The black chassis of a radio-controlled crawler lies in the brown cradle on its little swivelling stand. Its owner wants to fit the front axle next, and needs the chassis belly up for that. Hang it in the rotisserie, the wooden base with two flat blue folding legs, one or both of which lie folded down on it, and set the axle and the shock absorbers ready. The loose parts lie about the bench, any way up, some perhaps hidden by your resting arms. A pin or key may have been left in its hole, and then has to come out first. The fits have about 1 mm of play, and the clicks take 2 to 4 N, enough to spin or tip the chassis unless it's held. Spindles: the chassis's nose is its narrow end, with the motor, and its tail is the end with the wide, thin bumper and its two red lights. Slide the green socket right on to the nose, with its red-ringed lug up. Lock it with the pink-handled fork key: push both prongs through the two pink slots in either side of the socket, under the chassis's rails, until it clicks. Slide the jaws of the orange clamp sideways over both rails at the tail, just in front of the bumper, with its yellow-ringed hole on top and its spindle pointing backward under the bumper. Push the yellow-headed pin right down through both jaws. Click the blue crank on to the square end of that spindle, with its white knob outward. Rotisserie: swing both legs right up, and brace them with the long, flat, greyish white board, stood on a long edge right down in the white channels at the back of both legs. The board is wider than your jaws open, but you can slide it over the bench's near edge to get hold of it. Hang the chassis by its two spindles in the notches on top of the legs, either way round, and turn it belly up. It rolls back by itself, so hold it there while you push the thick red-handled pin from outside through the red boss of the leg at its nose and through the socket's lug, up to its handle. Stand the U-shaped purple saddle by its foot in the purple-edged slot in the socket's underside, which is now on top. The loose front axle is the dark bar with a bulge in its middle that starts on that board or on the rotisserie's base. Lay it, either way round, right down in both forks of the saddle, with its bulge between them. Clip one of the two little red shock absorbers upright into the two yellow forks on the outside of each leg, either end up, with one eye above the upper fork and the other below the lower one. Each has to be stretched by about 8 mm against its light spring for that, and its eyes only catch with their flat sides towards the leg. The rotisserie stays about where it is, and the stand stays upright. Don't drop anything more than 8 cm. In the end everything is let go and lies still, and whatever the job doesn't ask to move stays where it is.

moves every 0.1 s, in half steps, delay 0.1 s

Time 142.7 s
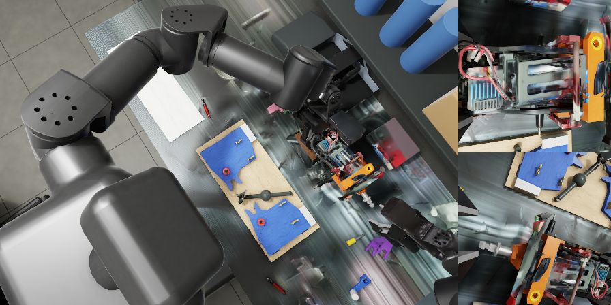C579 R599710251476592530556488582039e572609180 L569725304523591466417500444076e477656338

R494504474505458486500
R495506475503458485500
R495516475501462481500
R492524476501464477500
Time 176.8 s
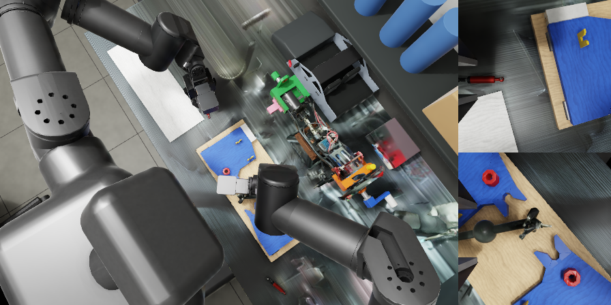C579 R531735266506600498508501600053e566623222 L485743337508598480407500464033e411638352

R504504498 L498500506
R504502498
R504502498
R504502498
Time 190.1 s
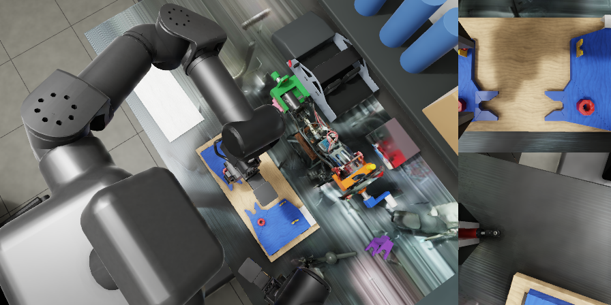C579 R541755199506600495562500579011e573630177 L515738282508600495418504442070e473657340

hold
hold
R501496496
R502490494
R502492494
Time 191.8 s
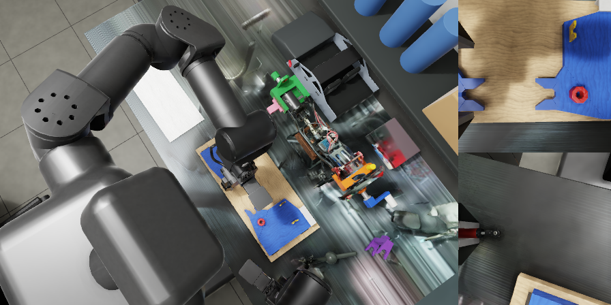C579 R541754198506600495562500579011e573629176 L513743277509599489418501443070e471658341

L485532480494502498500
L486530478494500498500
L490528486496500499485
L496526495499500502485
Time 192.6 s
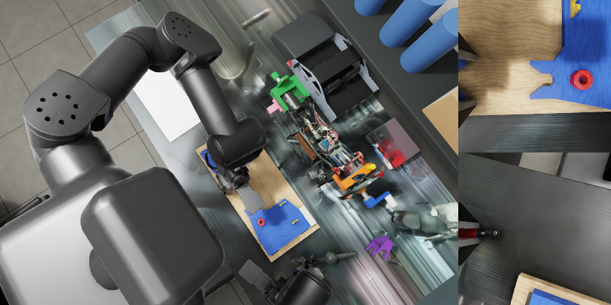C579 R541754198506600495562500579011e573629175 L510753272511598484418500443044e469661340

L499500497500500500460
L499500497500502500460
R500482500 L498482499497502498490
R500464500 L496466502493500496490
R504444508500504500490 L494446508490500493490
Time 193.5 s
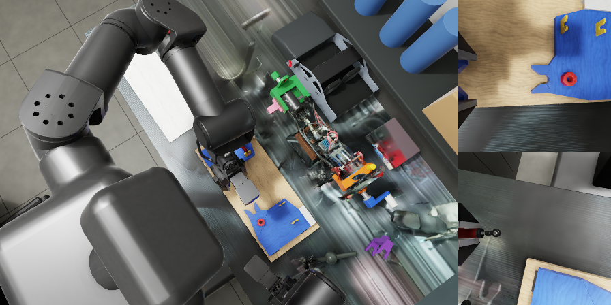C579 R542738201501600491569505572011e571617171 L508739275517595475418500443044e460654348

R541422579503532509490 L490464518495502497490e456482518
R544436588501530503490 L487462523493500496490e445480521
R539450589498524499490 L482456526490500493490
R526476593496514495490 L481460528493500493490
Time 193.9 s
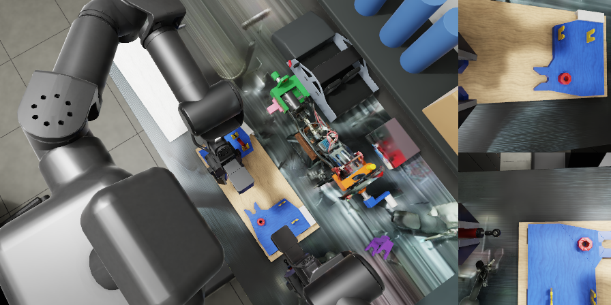C579 R548724216493599491583511555011e570610172 L505732279520593469418499443044e450649353

R519498593494508491490 L483468525495500494490
R505524595488500485490 L480468530493500496490
R499542598486494481490 L475466536492500494490
R488556596484490482490 L476470535492498494490
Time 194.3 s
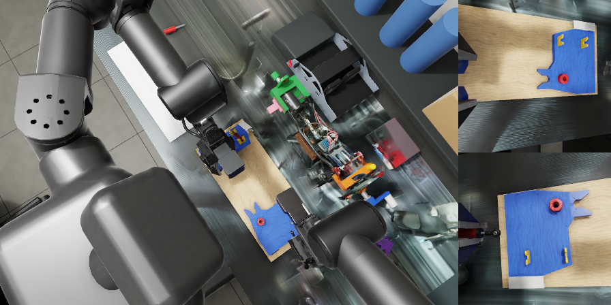C579 R551725234501599485586507550011e572612196 L502725285524590464417500444044e435642356

R489560591485490480490 L479476531493498496490
R488554574488490482490 L474478538493500496490
R491546557490494486490 L470478545492500494490
R497542529495498494490 L472484541492498494490
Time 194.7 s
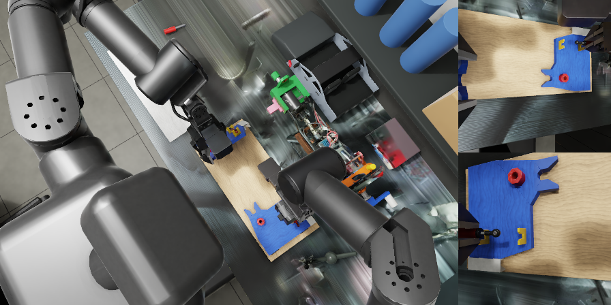C579 R549735250514596476583501555011e565621223 L497720291527587459417499444044e420637355

R498540511 L474488538493498496490
R501522498e499532497 L475492536493498496490
R497508501e502524494 L475496536493498496490
L479498531495498497490
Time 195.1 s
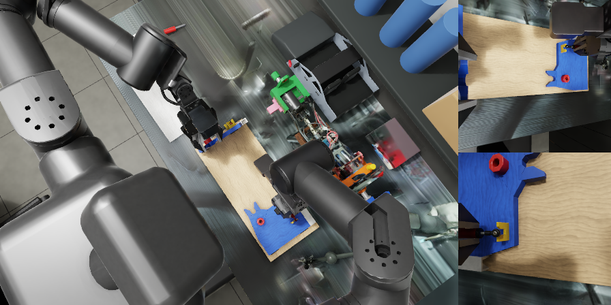C579 R549742253517595474583501556011e562628229 L491717299531583454417500444044e403633349

L481500528497498498490
L483500525497500498490
L483500525497500498490
L490502515
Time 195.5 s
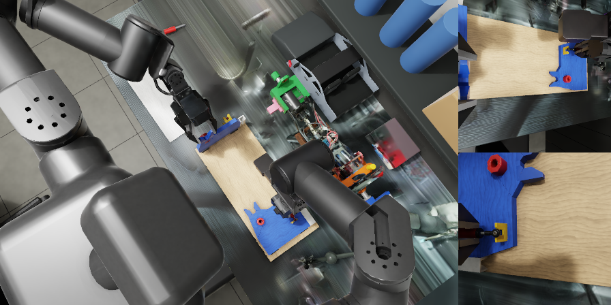C579 R548742253517595474583501556011e562629228 L488717304533581451418500443044e396631346

L496500507
L498500503500500500527
L498500503500500500527
L501500503500500500524
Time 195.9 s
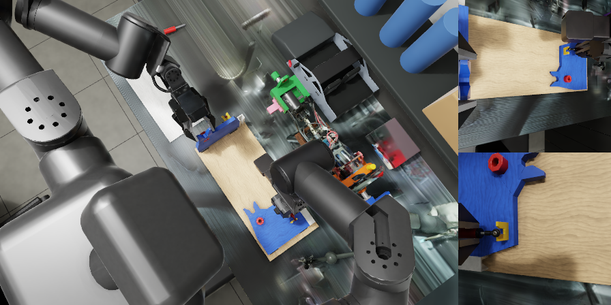C579 R549742254517595474583501556011e562629228 L487717305534580451417500443046e394630345

L500500500500500500507
hold
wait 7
R497502505498498499490 L495486511
R493502507 L489472519
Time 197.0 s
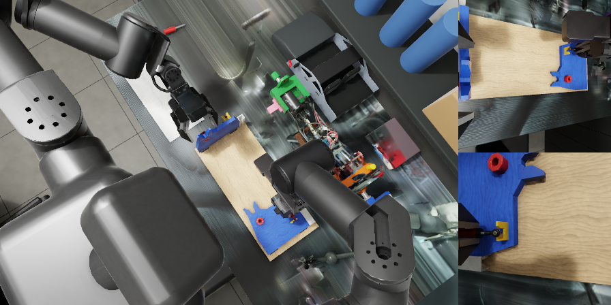C579 R549742254517595474583500556011e562630229 L486716306534580450417500444070e393630344

R491508506 L488474533502494501500
R495512504 L486484539503488502500
R496514502 L480508551505480503511
R496514499e502520494 L477526562505472506511
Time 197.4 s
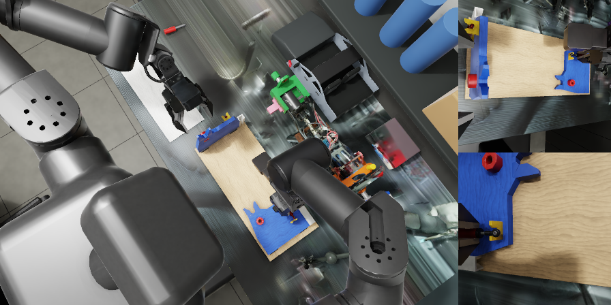C579 R548744255518595474583500556011e561631230 L483713312535581454421499439072e388628340

R498514499e503522492 L469544578505462511507
R498516499 L462552588507458512500
R502508497 L458556590508456513500
R504500493 L459554588507454512500e502488501
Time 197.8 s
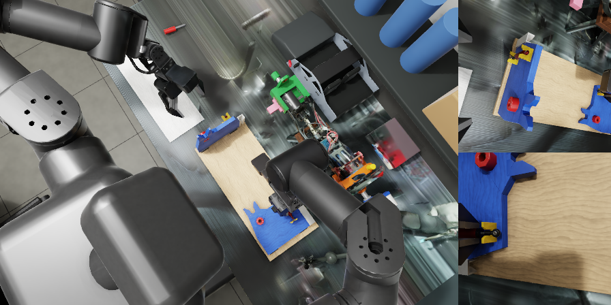C579 R548746255518595473583501556011e561634229 L477721329541585468440499420080e385626337

R508498488 L463550583505454511500e505488506
R510498485 L463548579504456512500
R510498485 L469544571502454508500
R510498485 L472542566503454507500
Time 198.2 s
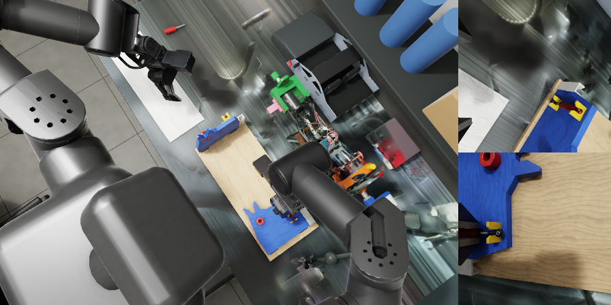C579 R549746253517595474583501556011e562634227 L470731346543589485471498404080e385625337

R507500490505500503490 L473540561501454506500
R504504493510500507490 L475538558499456504500
R504506493512500508490 L476538561501456506500
R504506493512500508490 L477538559501454506500
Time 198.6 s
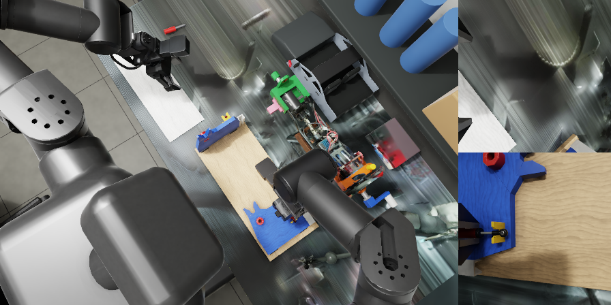C579 R549746252514597479582501557011e565633223 L464740358541591501506498400080e386627339

R504506493512500508490 L477536559499454504500
R503508495513500509490 L477536559499454504500
R503510495513500506490e517508454 L478536558502456504500
R504510493513500506490e513508456 L477534555502460504500
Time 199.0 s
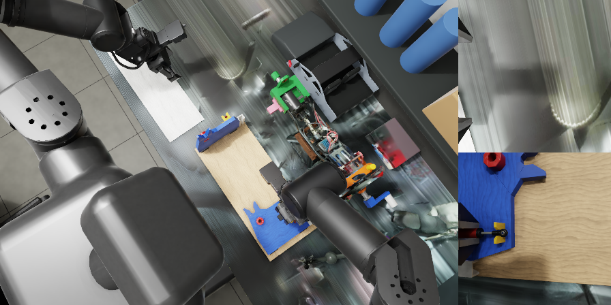C579 R549747252507599488582501557011e569631215 L460747370536592514540499408080e390630341

R503510495507500504490 L481532543501468503500
R504508493 L486528531501478503500
R504508493 L489530512501488503500
R504508493 L490534500
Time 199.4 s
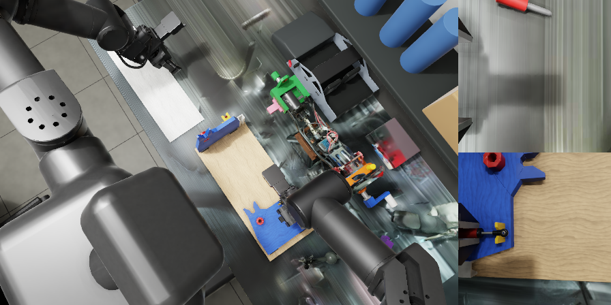C579 R549747252504600492583501556011e570632211 L456753378531593522558500418080e394632344

R504508493 L484524492
R504508493 L479512488
R504508493 L478504490500496500500
R504508493 L475502490500492500500
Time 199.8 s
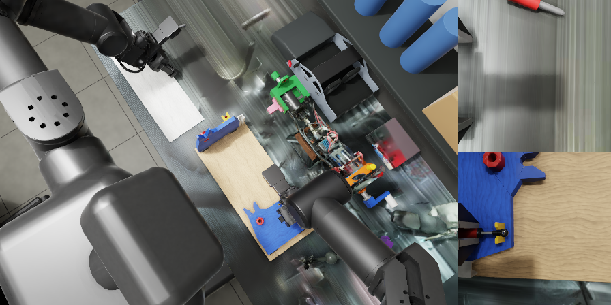C579 R549747252504600492583501556011e570632211 L454757377530593523559501419080e395633345

R504508493 L463502487499486502500
R504508493 L452502482499482502500
R504508493 L446502480499482502500
R504508493 L444502479498482499500e487480491
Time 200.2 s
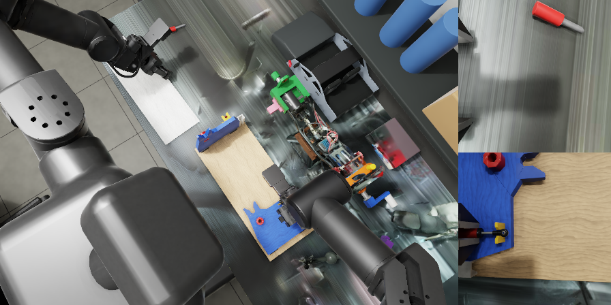C579 R549747252504600492583501556011e570632211 L446757375527593526567501426080e392632342

R504508493 L444502479500480500500e490480493
R504508493 L441504477498480503500
R504508493 L445502477499480502500
R504508493 L444502479499482502500
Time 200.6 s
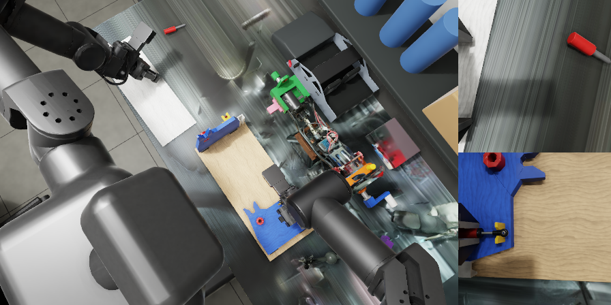C579 R549747252504600492583501556011e570632211 L436757371524593529577500436080e388628340

R504508493 L451502479499484502500
R504508493 L458502484499486502500
R504508493 L476502489499492502500
R504508493 L489502495
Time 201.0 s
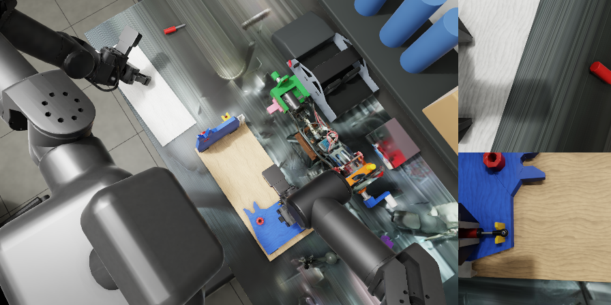C579 R549747252504600492583501556011e570632211 L428757368521593531583500444081e386627338

R504508493 L494502498
R504508493 L494502498
R504508493 L494502498
R504508493 L494502498
R504508493 L494502498
R504508493 L494502498
R504508493 L497502498
R504508493 L497500498
R504508493 L497500498
R504508493
R504508493
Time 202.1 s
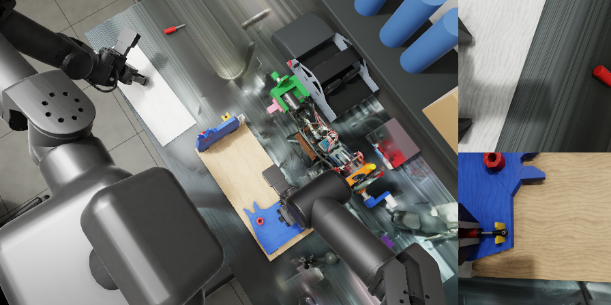C579 R549747252504600492583501556011e570632211 L427757367520593531584500445081e386626338

R504508493
R503506495498500496490 L500488500
R502502497 L502476501
R502500497495498497490 L521478519501508498500
R501498498495498497490 L536488529499516497500
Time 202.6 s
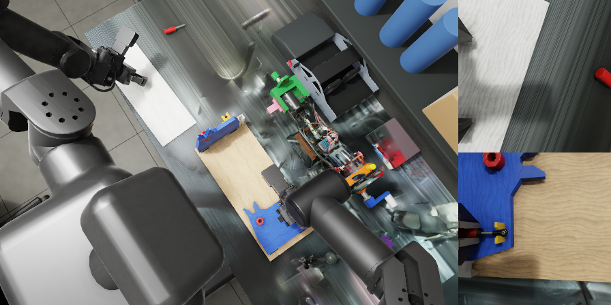C579 R549747252506599492582500557011e570632211 L426755367519594530583501444081e384625337

R502498497 L551494546498524499500
R504498493 L564496558499530502500
R503498495 L570496564499532502500
R503500495 L568496560498530499500
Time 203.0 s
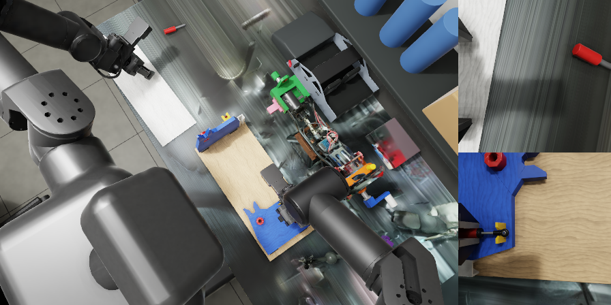C579 R549746252507599490582500557011e570632213 L434755374521595523571501430081e388627340

L551498546501520498500
L536502532501514498500
R502500497502500501490 L520512513500508500500
R502502497505500503490 L512516508
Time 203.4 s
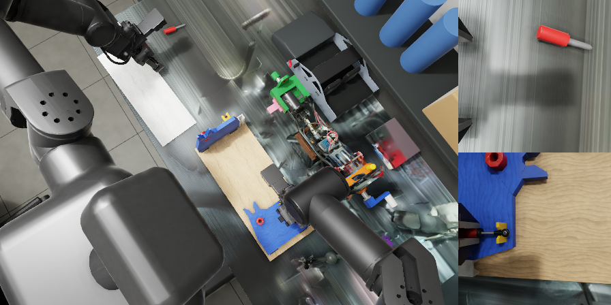C579 R549746252506599491582500557011e570632212 L441756381523596518561501421081e393630344

R502504497508500506490 L508512503
R501504498508500506490 L506504502
R502502497507502504490 L504498498
R502502497507500504490 L499496494
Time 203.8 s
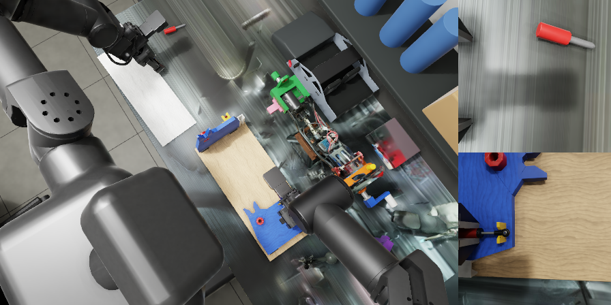C579 R549747252503600496582500557011e571631207 L441758381523596519561501421081e394631344

R501504498508500506490 L492496494499498497500
R501504498508500506490 L489498495499496497500
R502502497505500506490 L483498493501492498500
R502502497507500504490 L480498491501488498500
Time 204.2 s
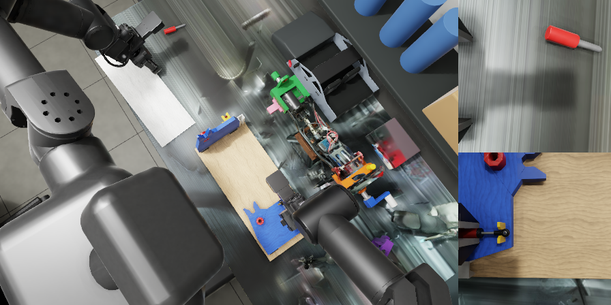C579 R549748252498600502582500557011e572631203 L438758380523595519563501422081e393630343

L475498490501486498500
L472498491501486498500
L472498488499486497500
L473498489501486498500
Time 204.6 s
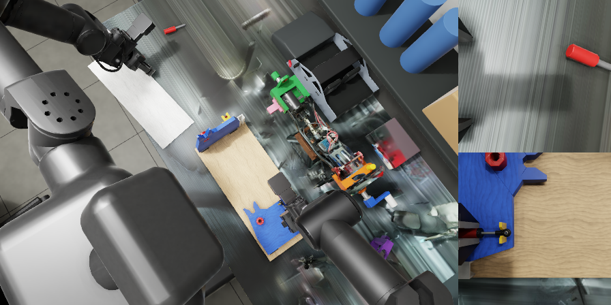C579 R550748252497600504582500557011e573631200 L432758377521595522570501429081e390629342

L473498489500486500500e498486499
L473498489498488499500e498486499
L471498490501488498500
L473498489501486498500
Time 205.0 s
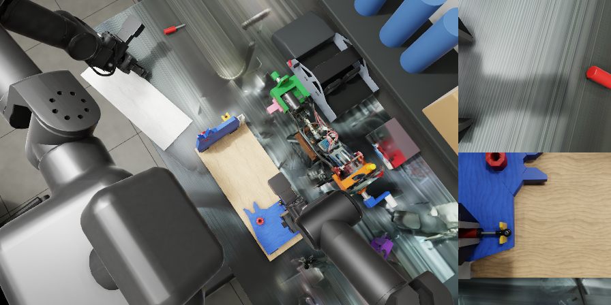C579 R550748251497600504582500557011e573631200 L426758375519596523576501435081e389626341

L475498488500488500500
L480498491501488498500
L491498496501494498500
hold
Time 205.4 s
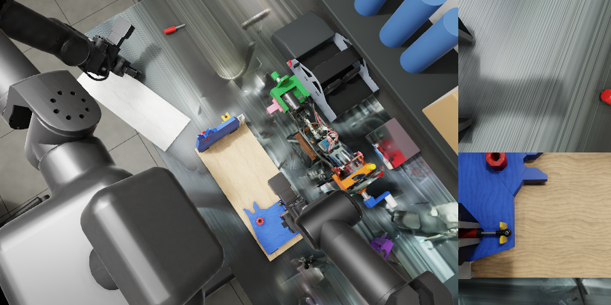C579 R550748251497600504582500557011e573631200 L420758373517595525582501443081e387625339

L508498503
L508498503
L507498504
L508498503
L508498503
L508498503
L508498503
L508498503
L507498504
L505498503
L505498503
L503498502
L503498502
L503498502
L503498502
L503498502
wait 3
R498500503
R497500505
R497500505499500502520
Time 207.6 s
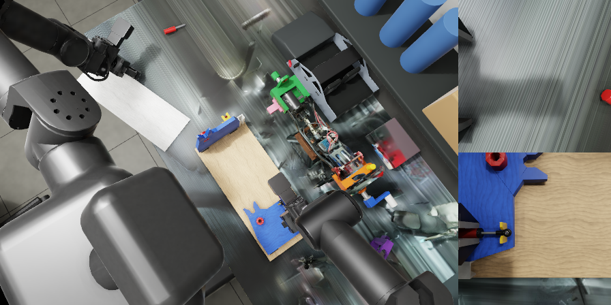C579 R550748252497600504582500557011e573631200 L420758372517595525582501443081e387625339

R497500505499500502520
R498500503500500500516
R493500503
R492500502
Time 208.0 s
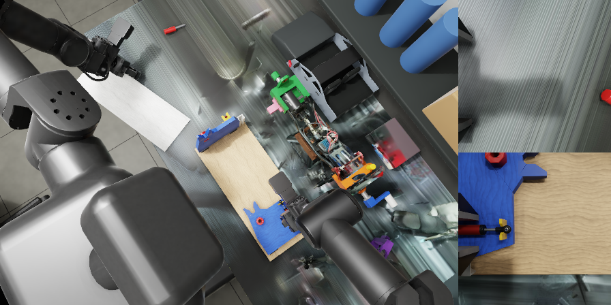C579 R550748252498600504582500557029e573631201 L420758373517595525582501443081e387625339

R492500502
R490500500
R490482500 L498484499
R491464499 L498468499
R485456504504500505500 L487462487502506497478
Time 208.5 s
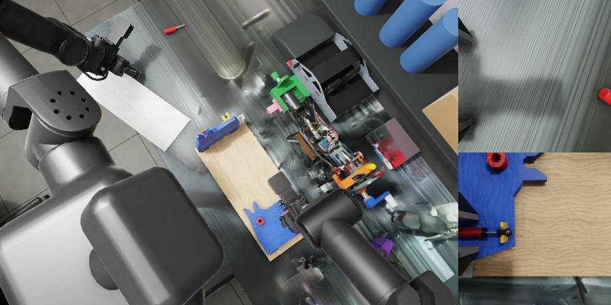C579 R550746252497600504582500557029e573630200 L419756372517595525582500443081e386623338

R473456508505502511500 L481464475504512493478
R446460512509504518523 L458460452507520490471
R426462520515506525523 L446454437507528486482
R418476514513504521532 L431454424509530487490
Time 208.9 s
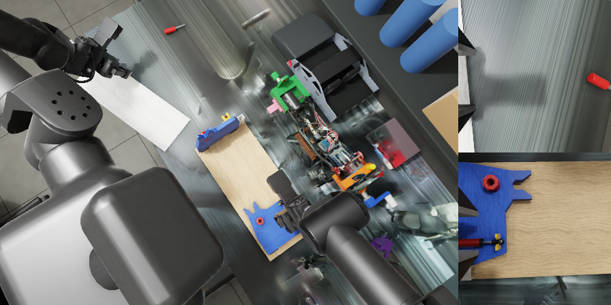C579 R543737253489599509584504555043e573626196 L416746367528592527574497432051e380615332

R419486513512502515521 L432452422515532486500e486464471
R421502507507498504513 L440466428521530487500e490490483
R430514503504494493500 L442480436524528492500
R437518501503492492500 L460496449529524493500
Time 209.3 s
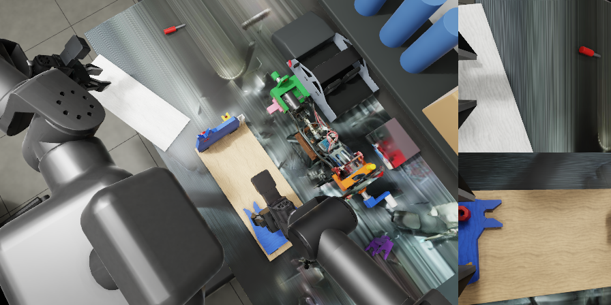C579 R529736256485597517584504554069e573630195 L406737353546583531555502416045e376611325

R448518498500492493500 L473506462534520492500
R470512499 L484514470536520490500
R481504499 L486516474537520491500
R493500500 L489516478539518493500
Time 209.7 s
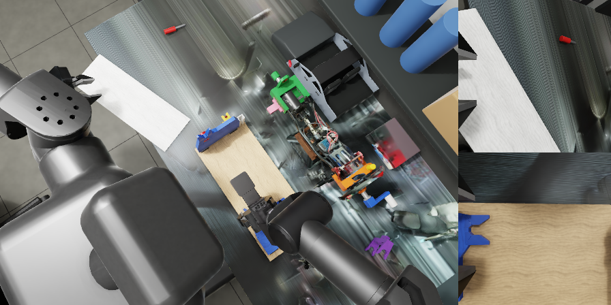C579 R522739256489598517582499557070e572634201 L401737345557570542540521411045e371622319

R493500500 L491516482540516491500e454574379
R493500500 L493514486541516489500e465584370
R493500500 L490510490543514490500
R493500500 L493510493544514492500
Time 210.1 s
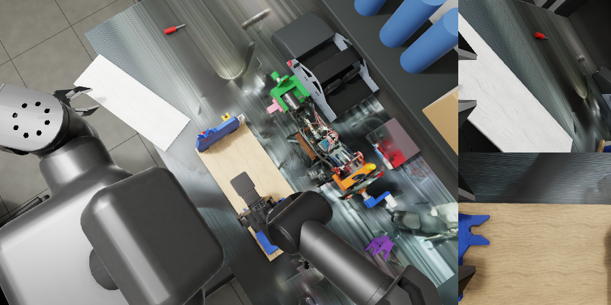C579 R522739256489598517582499557070e572634201 L399739339569553550528544415045e364638298

R494500501 L491514492543514493500e523608424
R496500499 L497518493544510499500e531600436
L498518503548504501500
L506518502548504504500
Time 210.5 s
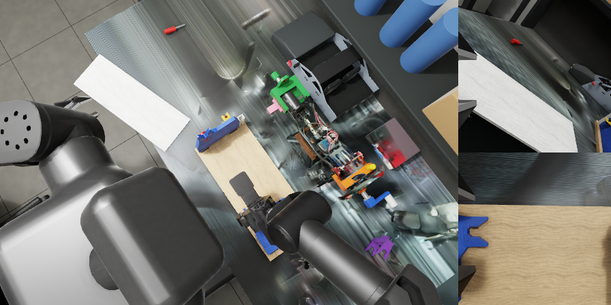C579 R521739256489598517582500557070e572634201 L398743334576534555520568430045e368656283

L510522500546502507500
L516524494544500510500
L519526494544498513500
L520526492544498513500
